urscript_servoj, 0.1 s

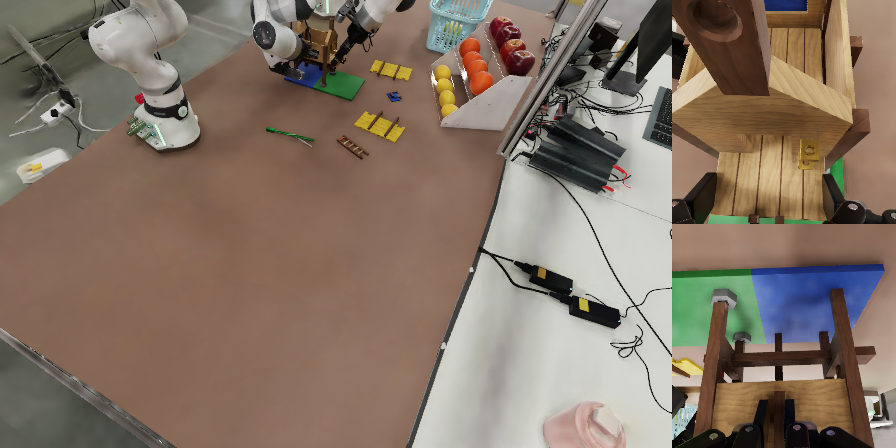R joints -8 9 64 -148 123 149 23, 212 -46 136, -8 82 -56, -100 -9 1, 14. L joints -6 46 -51 -103 8 118 117, 293 24 109, -52 -10 -85, -13 99 -4, 79. Camera 861 -1141 862, -23 53 -82, 88 47 6
servoj([-0.1417, 0.1492, 1.1236, -2.5810, 2.1382, 2.5961, 0.4077]) # right
rq_move(216) # right
servoj([-0.1028, 0.7996, -0.8966, -1.7998, 0.1430, 2.0595, 2.0344]) # left
rq_move(29) # left

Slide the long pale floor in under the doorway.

servoj([-0.1370, 0.8352, -0.8865, -1.7345, 0.1631, 1.9894, 2.0639]) # left
rq_move(63) # left
